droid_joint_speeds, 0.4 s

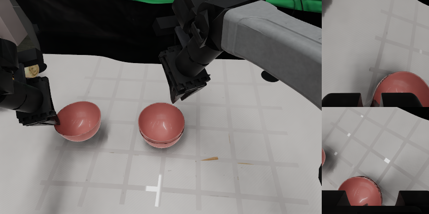R joints 25 124 116 -54 -11 1, 431 -9 126, 34 37 -87, 49 -86 -18, 24. L joints 11 103 74 -30 9 -2, 406 300 75, 52 -5 -85, 14 -98 15, 2. Camera 65 20 535, 64 2 -77, -1 -100 -4

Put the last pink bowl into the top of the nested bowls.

[0.00, 0.01, 0.03, -0.01, 0.01, -0.01, 0.68, 0.00, 0.00, 0.00, 0.01, -0.01, -0.02, 1.00]
